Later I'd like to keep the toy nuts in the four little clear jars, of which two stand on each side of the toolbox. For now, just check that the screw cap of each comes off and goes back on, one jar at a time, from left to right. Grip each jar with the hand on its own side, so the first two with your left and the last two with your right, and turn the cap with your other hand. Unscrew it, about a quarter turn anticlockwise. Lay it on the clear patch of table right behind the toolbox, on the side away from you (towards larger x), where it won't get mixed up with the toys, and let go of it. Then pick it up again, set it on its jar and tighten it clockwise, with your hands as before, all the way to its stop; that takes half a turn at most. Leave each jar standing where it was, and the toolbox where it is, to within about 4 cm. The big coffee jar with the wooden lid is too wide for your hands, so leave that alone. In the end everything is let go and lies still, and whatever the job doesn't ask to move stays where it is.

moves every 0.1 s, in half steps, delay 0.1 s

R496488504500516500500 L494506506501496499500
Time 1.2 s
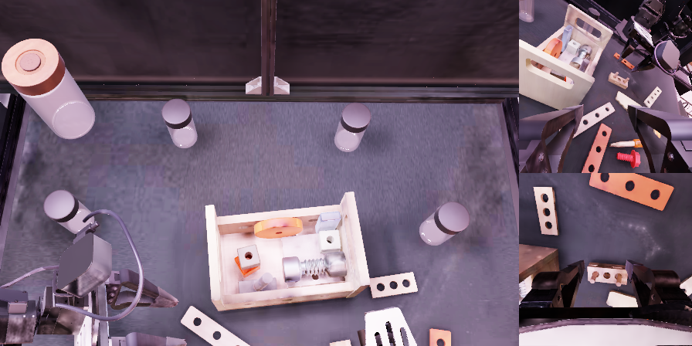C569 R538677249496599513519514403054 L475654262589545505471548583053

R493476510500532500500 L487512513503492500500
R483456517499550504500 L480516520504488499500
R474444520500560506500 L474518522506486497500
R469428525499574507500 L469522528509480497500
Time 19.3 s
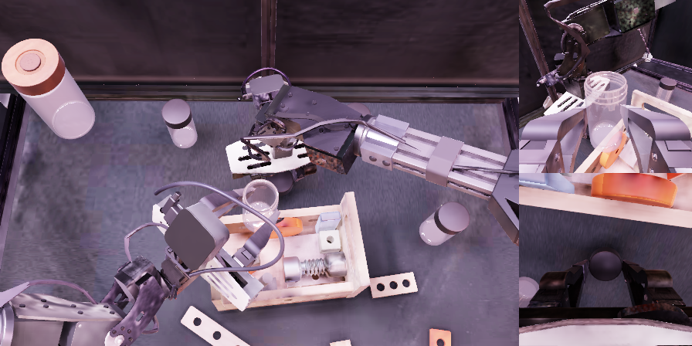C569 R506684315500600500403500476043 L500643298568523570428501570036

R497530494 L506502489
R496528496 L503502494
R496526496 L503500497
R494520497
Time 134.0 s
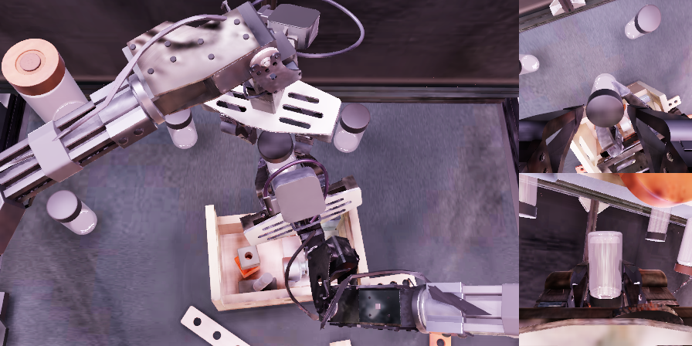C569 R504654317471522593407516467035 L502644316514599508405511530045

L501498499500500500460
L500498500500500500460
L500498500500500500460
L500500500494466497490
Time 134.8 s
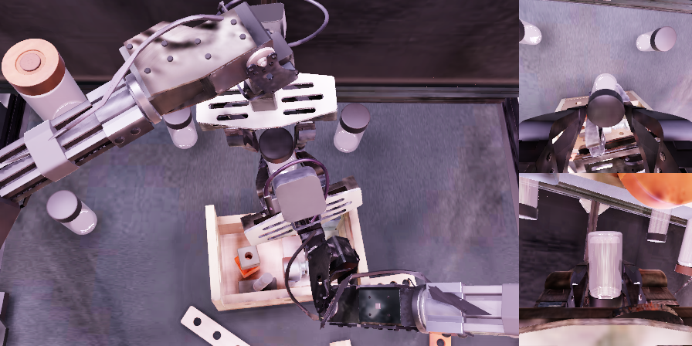C569 R504654317471522593407516467035 L501645315514599508403516480045

L499494499489410491490
L500494500489412491490
L499496499489412491490
L500496497489412491490
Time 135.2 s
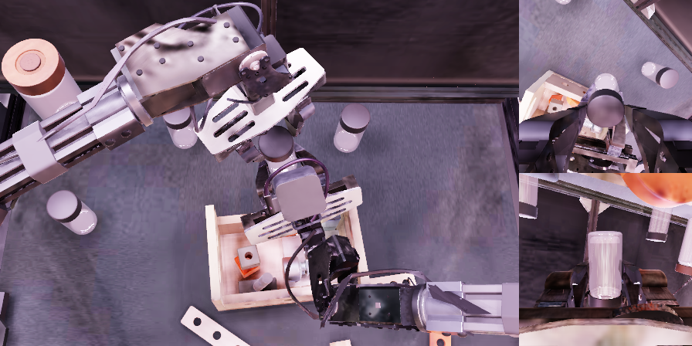C569 R504654317471522593407516467035 L501644314514599508432516428045

L500498497489410491490
L500492497493444496490
R497502497 L500484497499480499490
R497502497 L500476497
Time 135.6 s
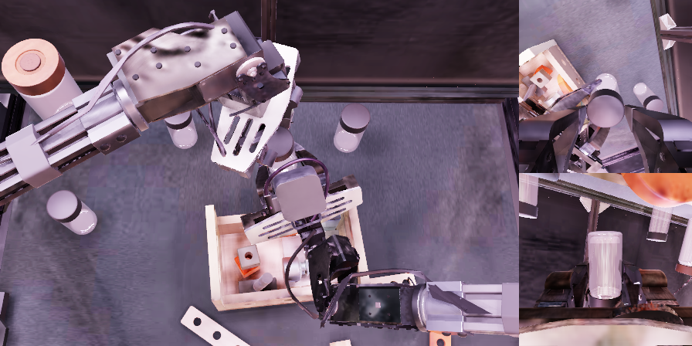C569 R504654317471522593407516467035 L501644313514599508465513407045

L501468499
L500464497
L499464496
R506502494 L491464508
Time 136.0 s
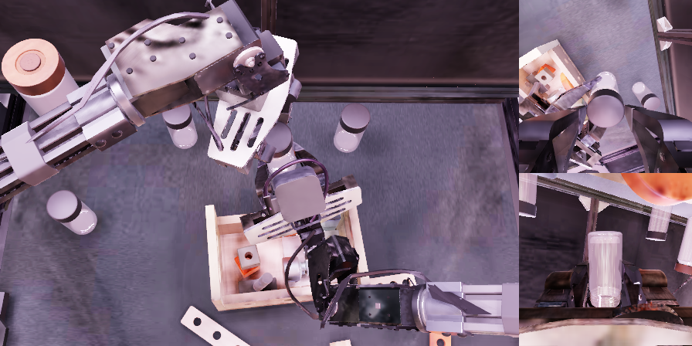C569 R504653316470521593407516466035 L500639313514599509465513407045

R514502494 L481462521499502499490
R521498493501502499490 L476474535497504500490
R528490489 L474486545
R530484488503504500490 L481508544499504501490
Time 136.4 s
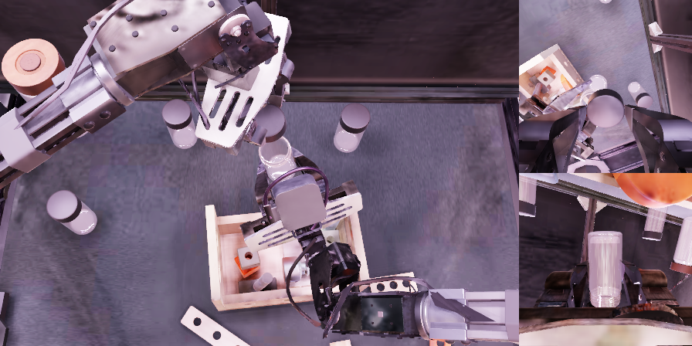C569 R504653314469521593408517466035 L497635317515599508464513407045

R528480486 L490524535499506504490
R528476480 L505556526497508506490
R527474473 L517582520496508507490
R526482463 L528610512494510508490
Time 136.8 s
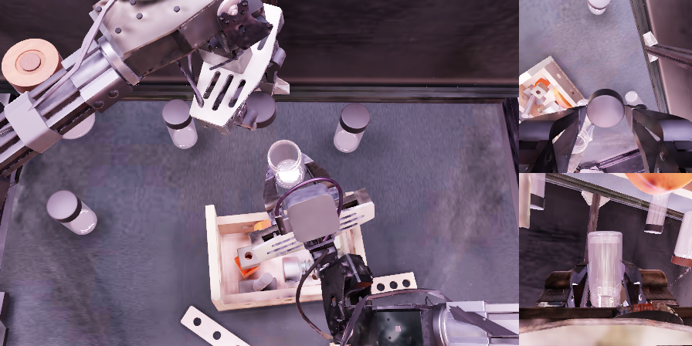C569 R507648310470520593407516466035 L496643324512599506461510409045

R524490456 L532628507494510511490
R523496455 L533630499494510511490
R522500456 L533622496496510510490
R522502462497502497490 L531602495499508507490
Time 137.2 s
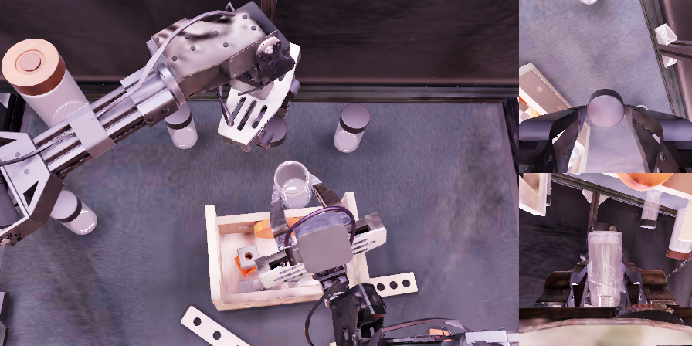C569 R509645300469520593407516466035 L501666326505600502457504410045

R522504468 L534590492499510504490
R520504472 L528574492500508503490
R520506478 L526562489500508503490
R517506483 L521544493501508501490
